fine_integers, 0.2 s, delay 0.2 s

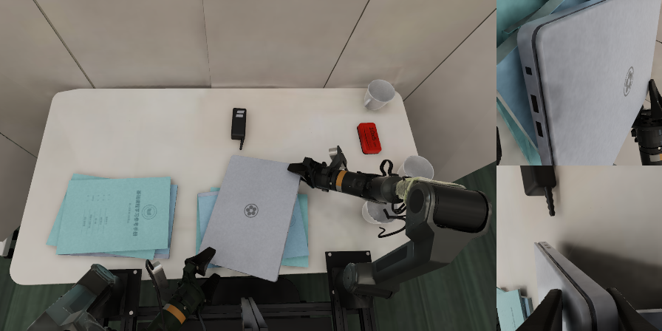R 300 -184 85, 44 71 -55, -19 -52 -83, 24. L 49 50 78, 72 -55 -42, 54 6 84, 100. Camera -8 1 864, 38 -6 -92, -4 -100 5
29993,-18369,8458,-21238,4739,-3806,2429,4925,5029,7843,16043,12241,3409,9980

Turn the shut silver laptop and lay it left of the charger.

30131,-18365,8587,-21222,4848,-3862,1406,5159,4834,7841,16045,12240,3408,9980
